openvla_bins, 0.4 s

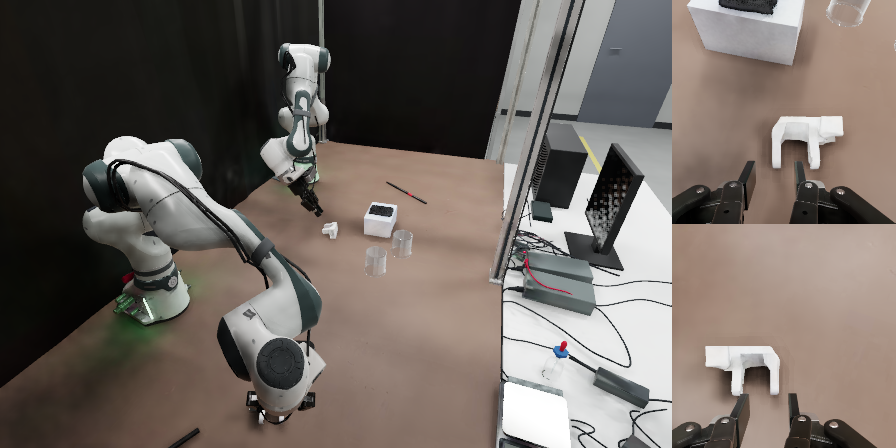R -120 399 819, -12 58 80, 99 7 10, 35. L -72 -52 1589, 59 76 27, -14 43 -89, 36. Camera 854, 0 -86 -52

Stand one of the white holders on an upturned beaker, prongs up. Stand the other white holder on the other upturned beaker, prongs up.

128 128 128 128 128 128 104 128 128 128 128 128 128 103
